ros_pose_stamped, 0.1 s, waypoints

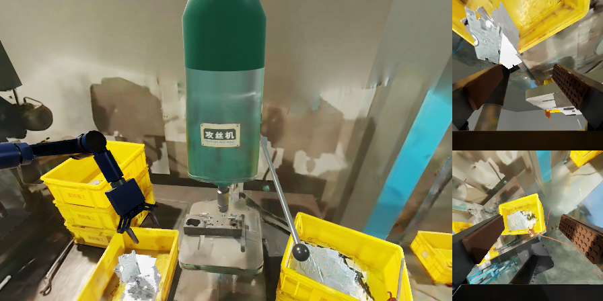R 246 -503 569, 55 2 -84, -52 -77 -36, 75. L 481 248 290, -27 -39 -88, 82 -57 0, 71. Base. Camera 12 -2 866, 87 0 -50, 0 -100 0
right_pose: {position: {x: 0.2456, y: -0.5030, z: 0.5693}, orientation: {x: -0.904, y: 0.319, z: -0.265, w: 0.107}}
right_gripper: {position: 0.0752}
left_pose: {position: {x: 0.4813, y: 0.2482, z: 0.2901}, orientation: {x: 0.859, y: 0.449, z: -0.216, w: 0.115}}
left_gripper: {position: 0.0706}
base: {forward: 0.0000, left: 0.0000, turn_left: 0.000}

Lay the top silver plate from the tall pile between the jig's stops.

right_pose: {position: {x: 0.2455, y: -0.5034, z: 0.5693}, orientation: {x: -0.904, y: 0.319, z: -0.265, w: 0.106}}
left_pose: {position: {x: 0.4678, y: 0.2724, z: 0.2761}, orientation: {x: 0.889, y: 0.381, z: -0.235, w: 0.098}}
left_gripper: {position: 0.0708}
base: {forward: -0.0001, left: 0.0001, turn_left: 0.000}
